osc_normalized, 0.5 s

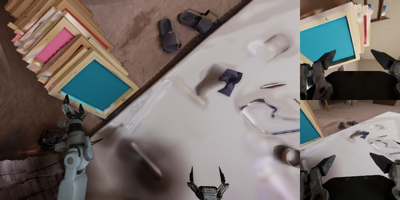R 308 -219 223, 82 9 -57, 12 -99 0, 101. L 570 398 331, 87 44 -25, 29 -4 95, 101. Camera 450 -213 951, 17 32 -93, 5 -95 -31

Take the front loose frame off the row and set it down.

[0.000, 0.000, 0.000, 0.000, 0.000, 0.000, -1.00, 0.137, 0.035, -0.051, -0.342, -0.022, 0.140, -1.00]
